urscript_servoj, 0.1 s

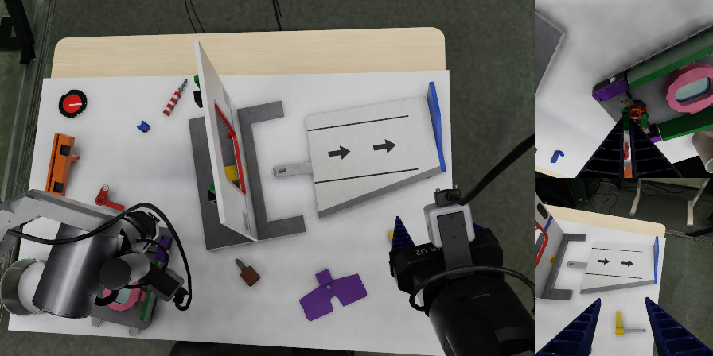R joints 49 -63 -1 -138 -14 20 -56, 243 -320 200, 72 19 -67, 26 -97 0, 57. L joints -62 36 -100 -112 39 78 111, 211 130 53, 10 13 -99, -79 62 0, 9. Camera 155 -203 856, 21 13 -97, 3 -99 -13
servoj([0.8536, -1.1072, -0.0117, -2.4049, -0.2443, 0.3503, -0.9724]) # right
rq_move(114) # right
servoj([-1.0762, 0.6343, -1.7427, -1.9621, 0.6732, 1.3580, 1.9360]) # left
rq_move(232) # left

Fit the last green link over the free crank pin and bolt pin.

rq_move(113) # right
servoj([-1.0734, 0.6300, -1.7447, -1.9535, 0.6709, 1.3526, 1.9384]) # left
rq_move(255) # left
